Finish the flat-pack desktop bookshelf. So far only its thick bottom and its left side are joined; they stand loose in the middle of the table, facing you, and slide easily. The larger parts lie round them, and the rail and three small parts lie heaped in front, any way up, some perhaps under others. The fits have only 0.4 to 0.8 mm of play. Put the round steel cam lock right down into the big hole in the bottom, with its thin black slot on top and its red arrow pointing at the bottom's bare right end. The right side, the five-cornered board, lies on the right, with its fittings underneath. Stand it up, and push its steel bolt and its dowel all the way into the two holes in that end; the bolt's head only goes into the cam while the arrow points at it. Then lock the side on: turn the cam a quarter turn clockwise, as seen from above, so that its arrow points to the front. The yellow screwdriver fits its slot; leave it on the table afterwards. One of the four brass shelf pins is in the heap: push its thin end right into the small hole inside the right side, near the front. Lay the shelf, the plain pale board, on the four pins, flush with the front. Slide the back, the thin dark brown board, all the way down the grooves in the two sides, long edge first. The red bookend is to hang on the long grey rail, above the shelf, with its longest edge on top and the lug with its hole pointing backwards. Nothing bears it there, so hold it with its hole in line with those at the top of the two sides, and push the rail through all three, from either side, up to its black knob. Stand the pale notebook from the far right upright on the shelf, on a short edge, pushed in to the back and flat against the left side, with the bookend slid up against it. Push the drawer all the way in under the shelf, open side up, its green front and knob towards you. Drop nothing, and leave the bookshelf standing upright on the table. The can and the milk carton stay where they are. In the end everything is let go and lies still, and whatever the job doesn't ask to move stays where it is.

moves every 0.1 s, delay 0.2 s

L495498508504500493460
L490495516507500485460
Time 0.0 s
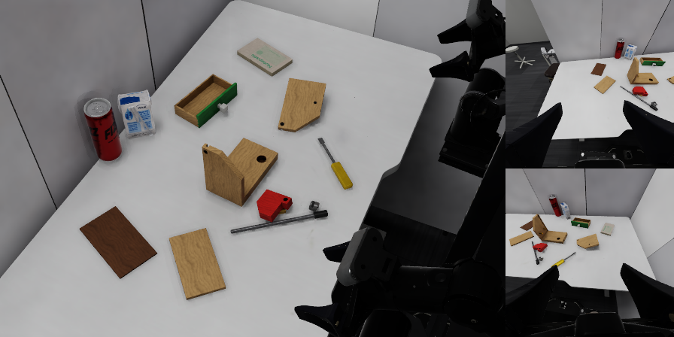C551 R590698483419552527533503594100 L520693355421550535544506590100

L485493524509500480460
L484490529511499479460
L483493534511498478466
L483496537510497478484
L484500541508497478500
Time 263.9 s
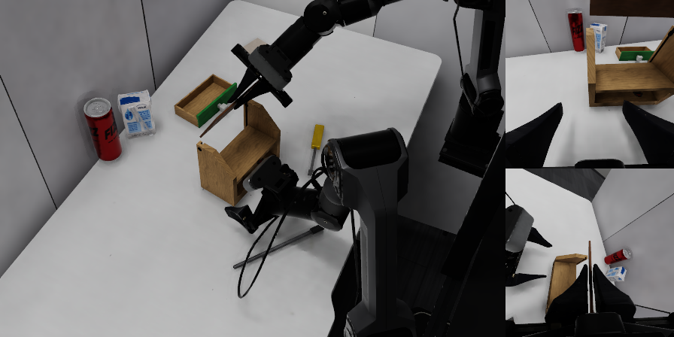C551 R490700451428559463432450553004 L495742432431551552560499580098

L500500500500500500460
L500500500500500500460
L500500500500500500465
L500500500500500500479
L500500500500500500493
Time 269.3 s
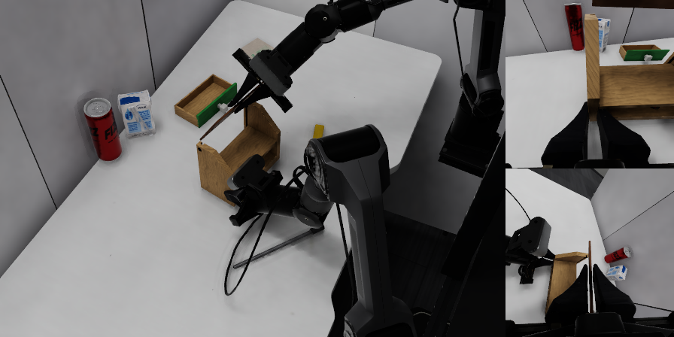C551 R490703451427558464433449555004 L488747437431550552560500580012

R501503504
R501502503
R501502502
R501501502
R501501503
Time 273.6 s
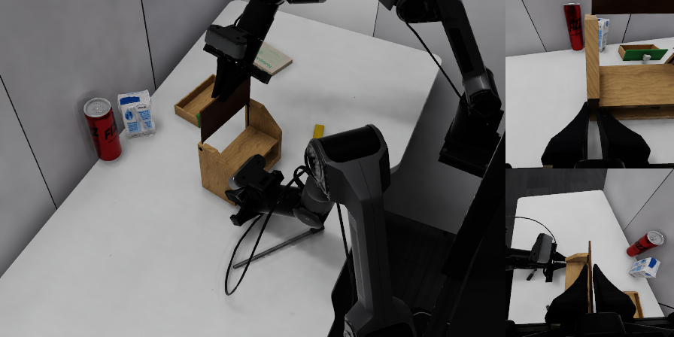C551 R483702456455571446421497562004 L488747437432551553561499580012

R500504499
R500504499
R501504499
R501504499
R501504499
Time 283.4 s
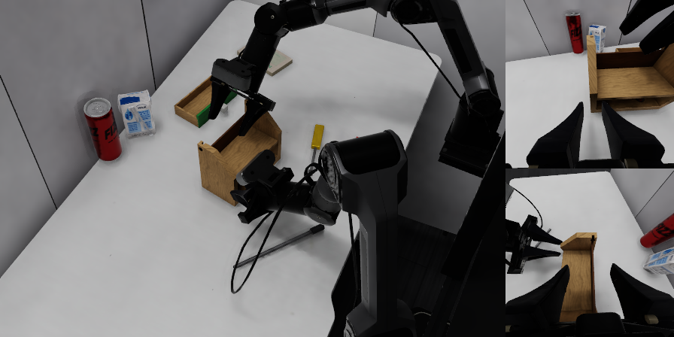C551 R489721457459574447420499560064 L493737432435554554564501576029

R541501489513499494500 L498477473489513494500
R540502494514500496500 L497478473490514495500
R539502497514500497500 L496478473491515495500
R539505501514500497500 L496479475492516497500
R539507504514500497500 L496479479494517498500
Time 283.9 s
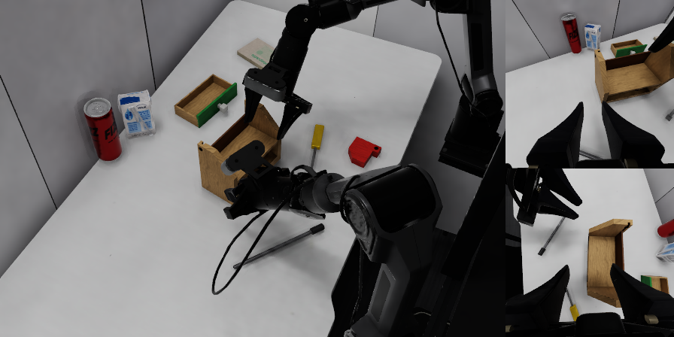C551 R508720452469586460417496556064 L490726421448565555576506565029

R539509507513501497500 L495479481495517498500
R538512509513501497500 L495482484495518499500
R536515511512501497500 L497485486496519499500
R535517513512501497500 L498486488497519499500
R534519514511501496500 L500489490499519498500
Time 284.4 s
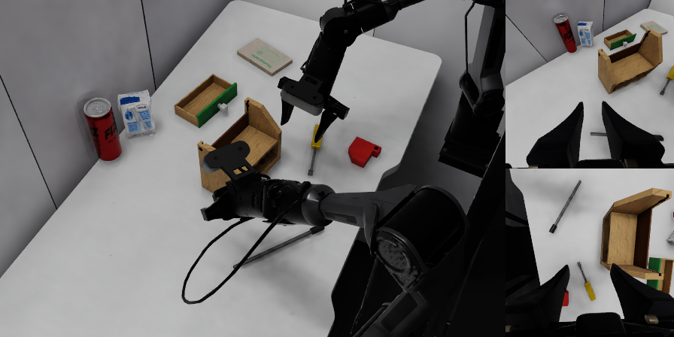C551 R526724455475594477416490554064 L486719413462571559588509546029

R533521515510501495500 L501491492499518498500
R532522516509501495500 L501493494500518497500
R530523516508501494500 L503499496500518496500
R529524516507502493500 L505502497501518495500
R527523515506502493500 L506503498501517494500
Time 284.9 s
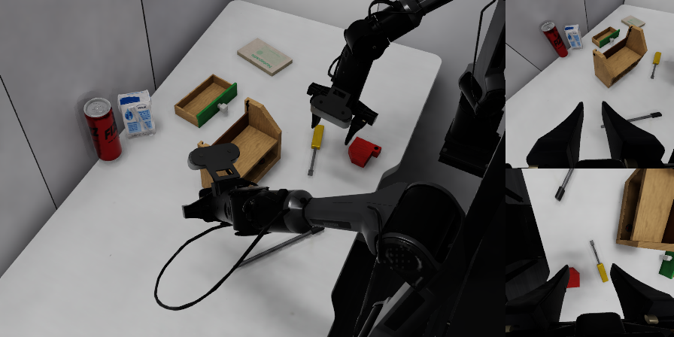C551 R542732461483598491416490553064 L483715409476573564596509525029

R519517511504502495500 L506502500502513495500
R515514509502501495500 L507502501502511495500
R513513508502501495500 L507503501502510495500
R513513508502502495500 L506502501502509495500
R512512507502502495500 L506501500502507495500
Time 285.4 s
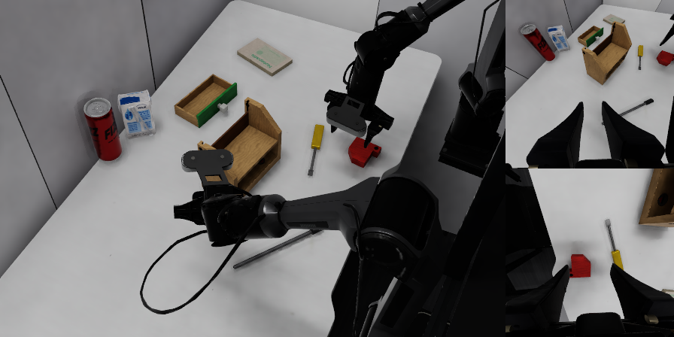C551 R552740465493600497416496553064 L484717408492573568600505507029

R509511507501502496500 L506501500502506496500
R507510506501501497500 L506501500502505496500
R507510505501501497500 L506500501502505496500
R506509505501501497500 L505499501502505496500
R506509505501501496500 L505499501502505496500
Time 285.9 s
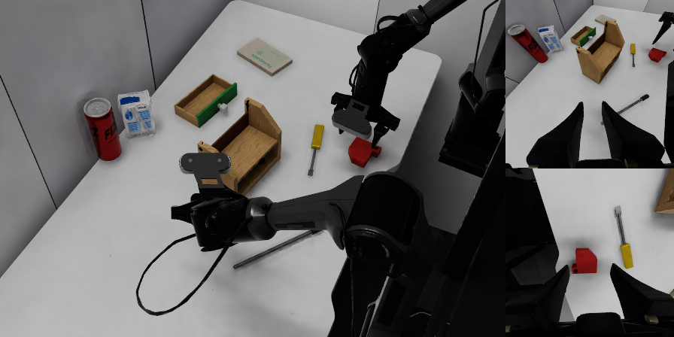C551 R556742467497600498416498554064 L484718408497573569600503501029

R506509505501501496500 L505500500502504496500
R505508504501501497500 L506500500502503497500
R503507503 L505499500502502497500
R502505503 L505498500502502497500
R501505502 L506498500501502497500
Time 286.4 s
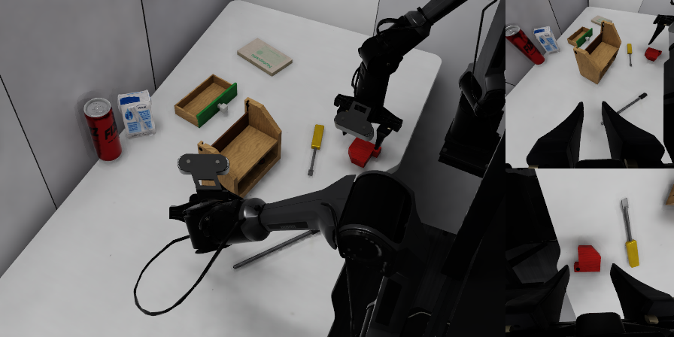C551 R558744468499600499416500555064 L484719408500572569600502498029

R500505502 L506498500501502497500
R500504502 L504499500
R500503502 L502499500
R500502501
hold
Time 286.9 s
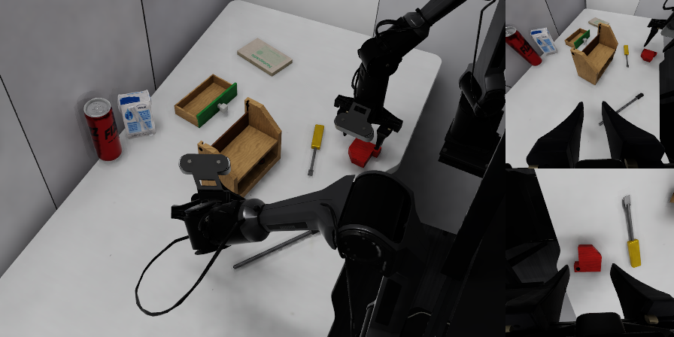C551 R558744468500600499416501555064 L486718409503571570600500496029

hold
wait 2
R500508500
R500515500
R500517500500500501500
R499515500
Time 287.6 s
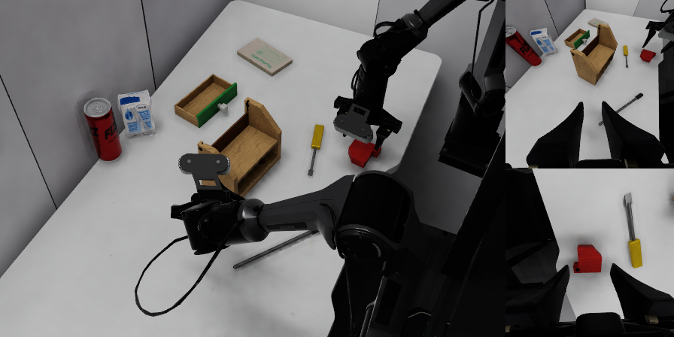C551 R558747468501600499417501555064 L486718409503571570600500496029

R498512500
R498510500
R499509500
R500506500
R500506500
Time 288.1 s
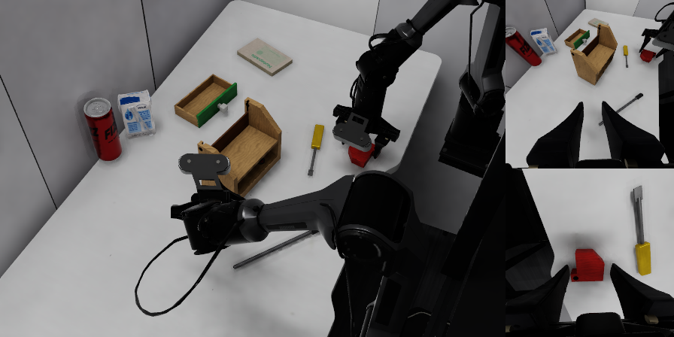C551 R558753468500600499417500555064 L486718409503571570600500496029

R500507500
R500507500
R500505500
R499502500
hold
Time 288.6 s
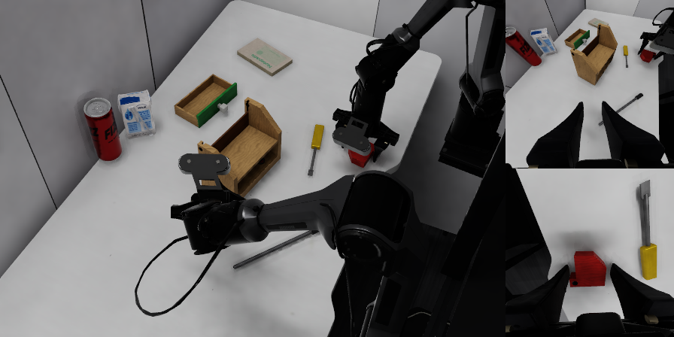C551 R558755468500600499417500555064 L486718409503571570600499496029

hold
hold
R500500500500500500492
R500500500500500500492
R500500500500500500485
R500500500500500500485
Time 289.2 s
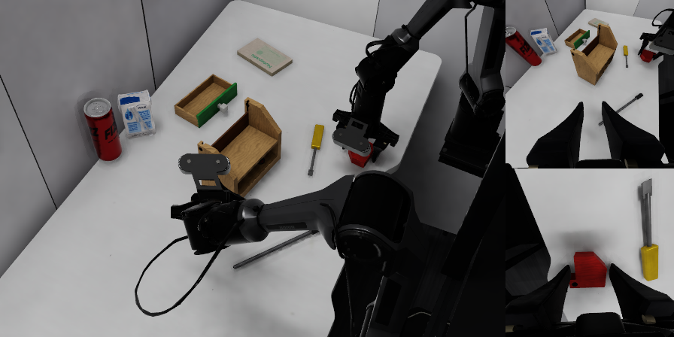C551 R558755468500600499417500555057 L486718409503571570600499496029

R499500500500500500485
R500500500500500500486
R500500500500500500492
R500500500500500500492
R500500500500500500492
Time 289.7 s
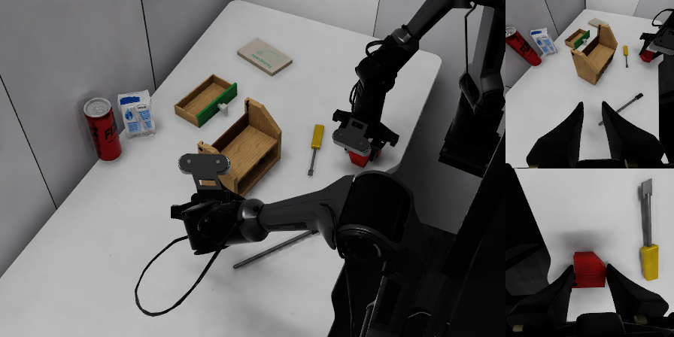C551 R558755468500600499417500555049 L486718409503571570600499496029

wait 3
R500490499 L500500500500500500506
R500480499 L500500500500500500506
R498476496503493502490
R498476492507487503490
R497480490510481505490
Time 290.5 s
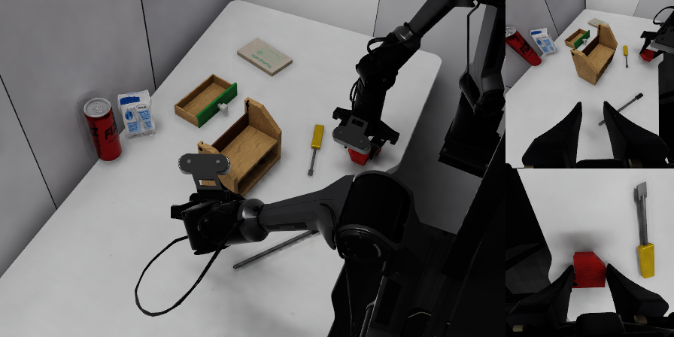C551 R558752468499600500416499554049 L486718409503571570600499496035

R496481489511479505490
R495482490511479506490
R495482490511479506490
R495482490511479506490
R494481490512478506490
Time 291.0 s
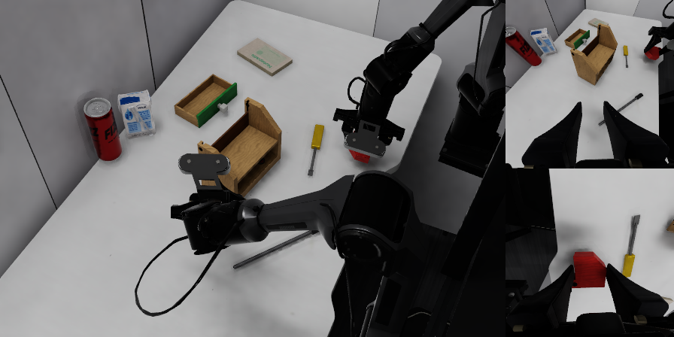C551 R557745463490598514404487524049 L486718409503571570600499496035

R494481491512478506490
R494482492512479507490
R495482492512479507490
R495482493512479507490
R495483493512479506490
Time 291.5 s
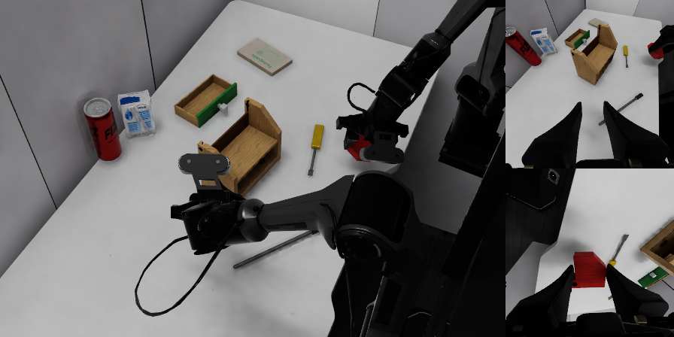C551 R555740459477595523403478493049 L486718409503571570600499496035

R495484494512479506490
R495484495512478506490
R496484495513478506490
R496485496513478506490
R496485496513478506490
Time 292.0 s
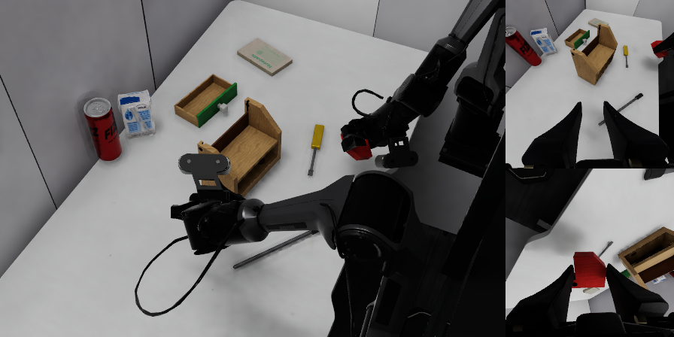C551 R552735455460587528413474458049 L486718409503571570600499496035

R496485497513478506490
R496485497513478506490
R495484497513478506490
R495484497513477507490
R495485497512480506490 L513496507500499496500
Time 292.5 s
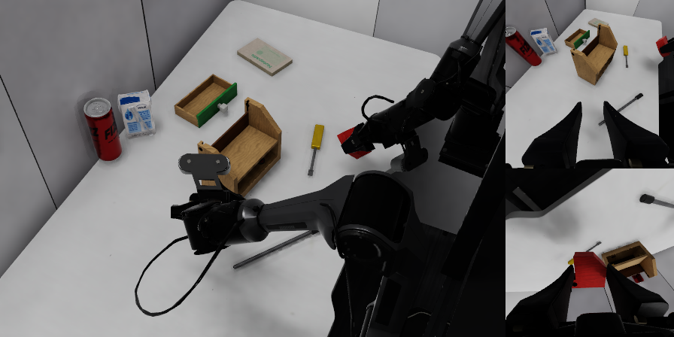C551 R550731453447580526431476432049 L486718409503571570600499496035

R496486497511482506490 L526492514499499492500
R496487497510484505490 L534489518499499489500
R496487497509484505490 L538487518498499488500
R496486497509484505490 L540487518498499488500
R496487496508484505490 L538487517498499489500
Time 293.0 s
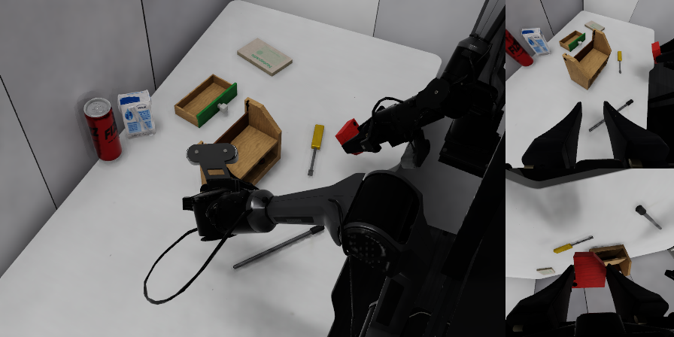C551 R548727451435573522452483414049 L494715414510571570599489497035

R496487495508484505490 L538487517499499488500
R496486494508483505490 L538486517499499488500
R496486494508484505490 L537487516499499489500
R496485493508484505490 L537485517499499489500
R495484493509484505490 L537484518499499489500
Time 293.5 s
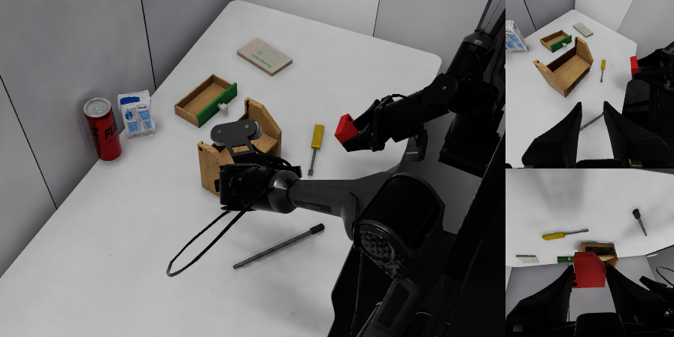C551 R547723450427567515472491404049 L509711422521570568596471500035

R496484494508485504490 L534484518499499490500
R496483493508484504490 L535483519499498490500
R496482493508484505490 L534483519500498490500
R495482494508485505490 L531483518500498491500
R496486496506490504490 L519486513501498494500
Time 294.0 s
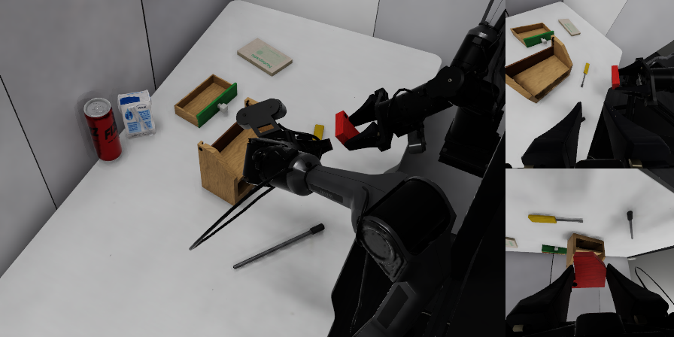C551 R545717446422563505493500400049 L525706430533568566589455502035

R497488496505491503490 L515487512502497495500
R497487496504492503490 L514488512502497496500
R497486496504493503490 L514488512502497496500
R496486496503494504490 L511488511502497497500
R496487496502495504490 L509489510502497498500
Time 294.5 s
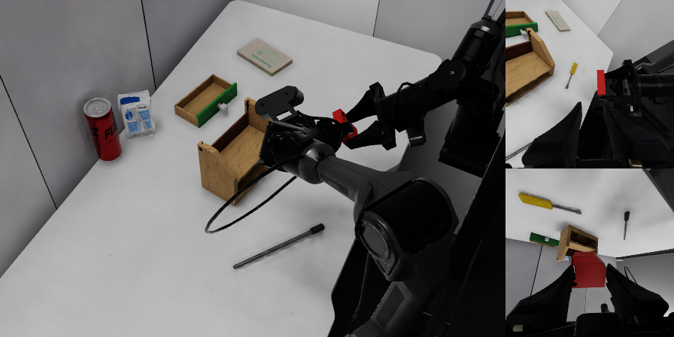C551 R544715445420561500507508401049 L533703434539566565584446503035

R497488496501495503490 L507490509503498498500
R497488497501496503490 L506491508503498498500
R497487497501496503490 L505492508503498498500
R497488497501496503490 L505492508502498499500
R497488497501497503490 L504493507502498499500
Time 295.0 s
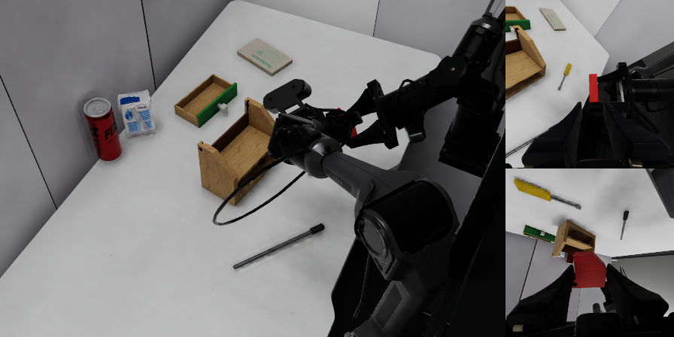C551 R544713444420559497512511401049 L537701436541564565582443504035

R497490498500498502490 L502494506
R497491499 L500496505
R498492499 L498496504
R499492499 L498496504502498501500
R499492499 L498496504
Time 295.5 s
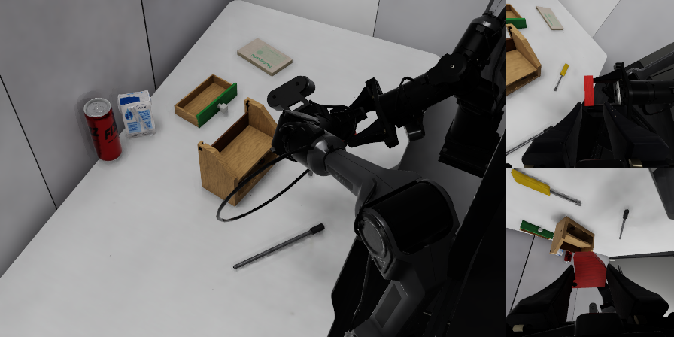C551 R543712443419559496515513402049 L539701437542563565581441505035

R499494499 L498496504502498501500
R500497500 L498497503
L499497502
L500498501
hold
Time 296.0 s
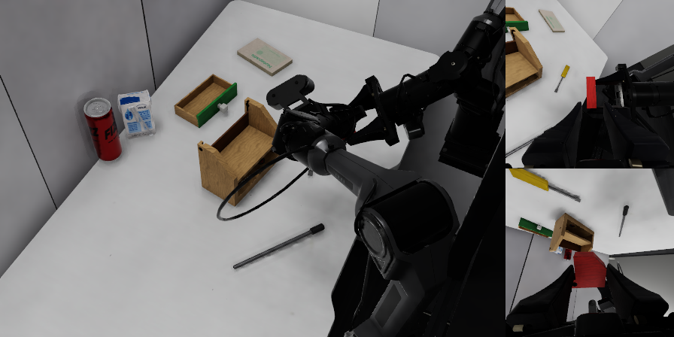C551 R543710443418557494515512402049 L538700438541563567581442505035

hold
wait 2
L503504505
L506509510
L506510510
L505513510
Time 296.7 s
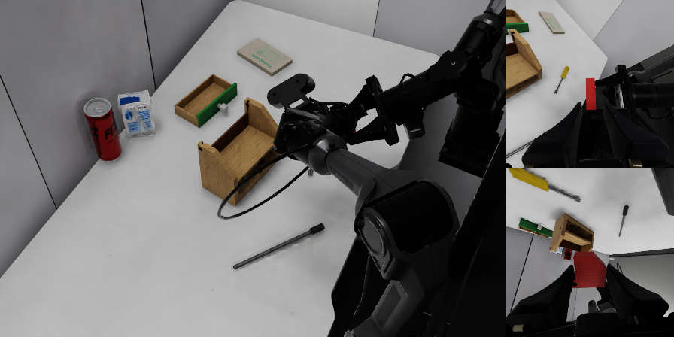C551 R543710443418558494515512402049 L539700439540562568581442505035

L504514508
L504514507499500500500
L503513506
L502512503
L503512503
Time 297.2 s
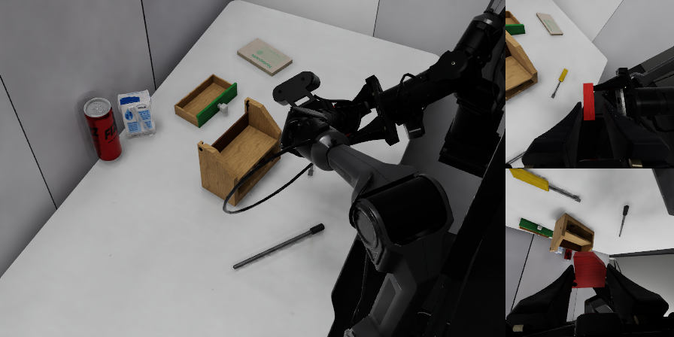C551 R543710443418558495515512402049 L541702443540561569582442504035

L504513503
L505514504
L503512503
L501511501
L501509499
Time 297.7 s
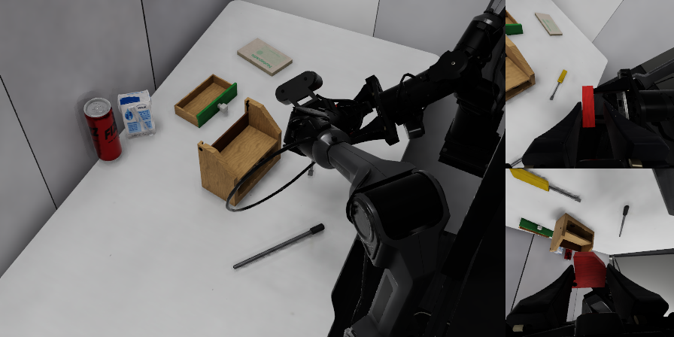C551 R543710443418558495515512402049 L542704445540561569582442504035

L501508499
L501508499
L500508498
L500507498
L500505499
L500503499
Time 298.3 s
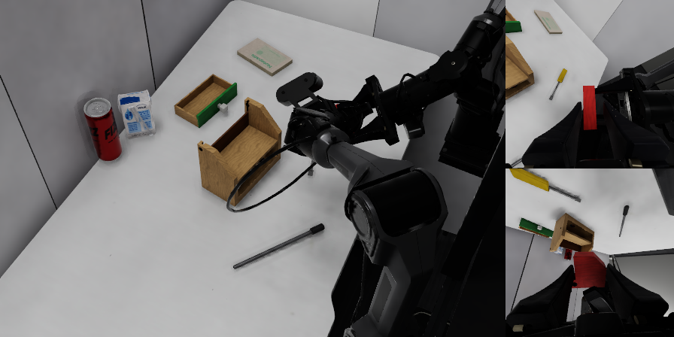C551 R543710443418558495515512402049 L543705445540562568582442505035

hold
hold
hold
hold
L499500500500500500472
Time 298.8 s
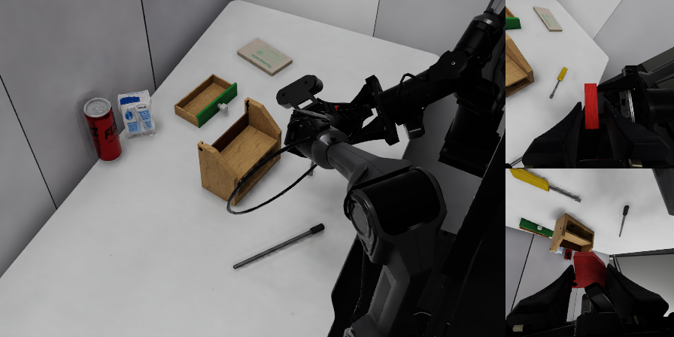C551 R543710443418558495515512402049 L543706445540562567581442505035

L499500500500500500472
L499500500500500500486
L500499501500500500490
L500499501500500500490
L500499501500500500490
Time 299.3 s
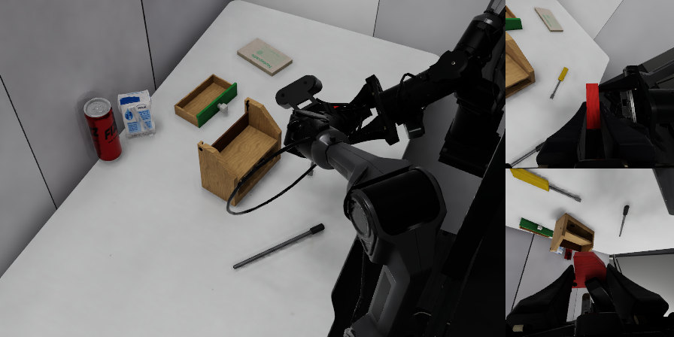C551 R543710443418557495515512402049 L542706445540562567582443505018

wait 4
R500500500500500500515
R500500499500500500515
R500500499500500500509
hold
hold
hold
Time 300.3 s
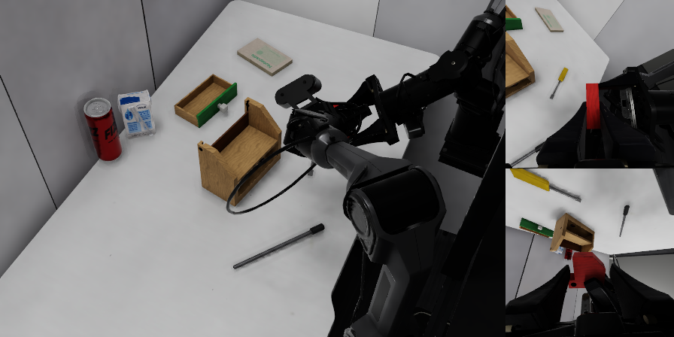C551 R543710443418557495515512402062 L542706445540562567581442506018

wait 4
R504497500
R507495501
R509494501
R509493502
R509494502
R508494502
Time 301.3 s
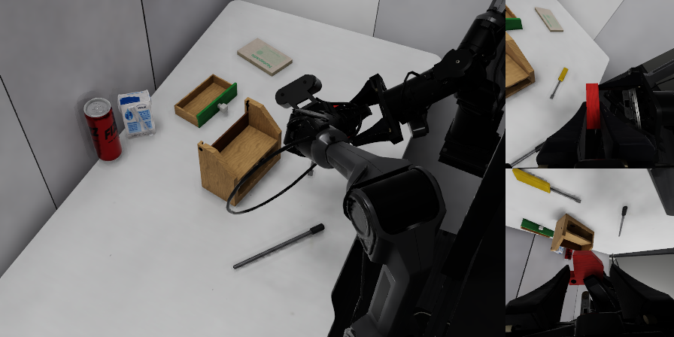C551 R545708443418558495514512402062 L542706445540562567581442506018

R508494501
R507495501
R504496501
R502497501
R501498501
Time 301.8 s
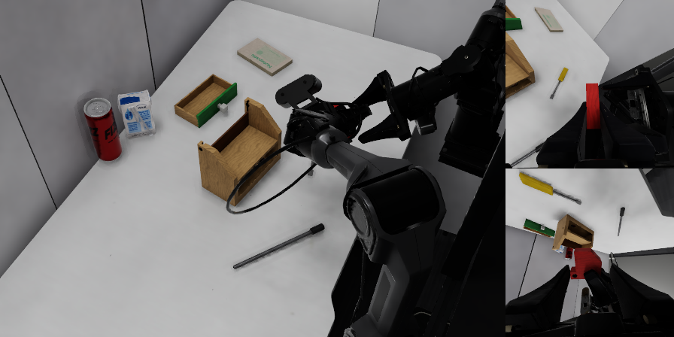C551 R548707443418558496514512402062 L542706445540562567582442505018

hold
hold
hold
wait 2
R504499499497503499492
R508499498493508498492
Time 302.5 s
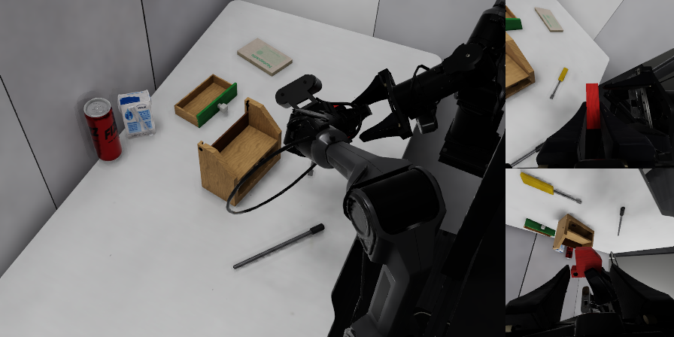C551 R548706444418557495514512402062 L542706445540562567582442505018

R506502497488514497485
R503505496485518497485
R500509495484520496485
R499511494484520496486
R499512494484520496491
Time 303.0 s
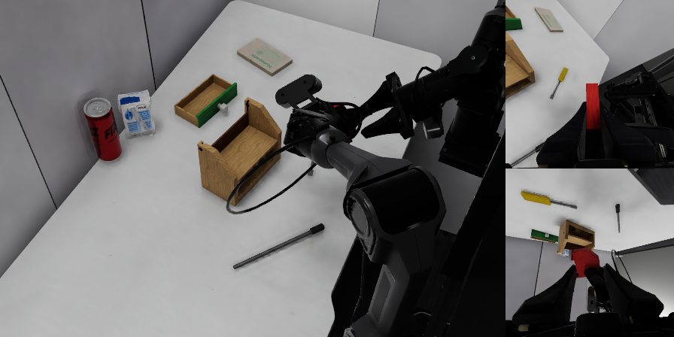C551 R550706442420559500498498400037 L542706445540562567582442505018

R499513494484520496500
R498512495486519496500 L487503492501500504490
R498511495487517496500 L475506484501501508490
R498510496489514497500 L469508480501501510490
R498510496489514497500 L467509477501502511490
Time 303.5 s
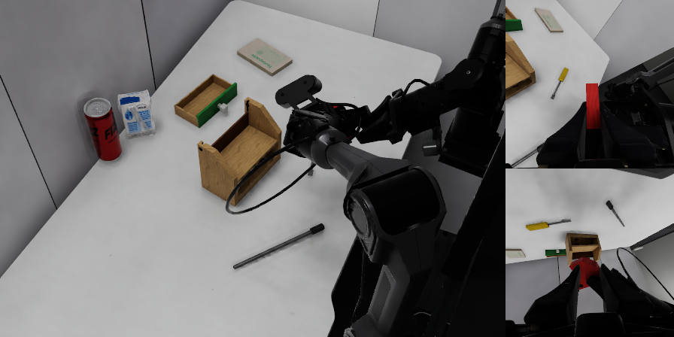C551 R549710440424564508472478407028 L539707444537563568584446505018

R498511496489515497500 L467509475501503512490
R497510497490514497500 L470508477501503511490
R497510497489515497500 L470508477501503511490
R496511497489515497500 L469508476501503511490
R497510497489514497500 L471507477501503510490
